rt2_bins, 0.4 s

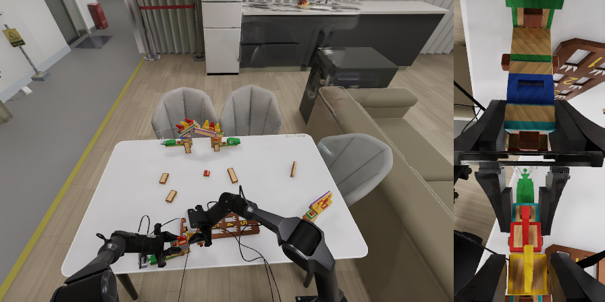R 241 141 134, -19 68 -71, 96 27 1, 31. L 223 201 86, 20 -68 -71, 96 28 0, 31. Camera -68 23 907, 69 -3 -72, -5 -100 0

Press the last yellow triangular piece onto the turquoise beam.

0 126 130 125 131 130 130 255 128 128 128 128 128 128 255
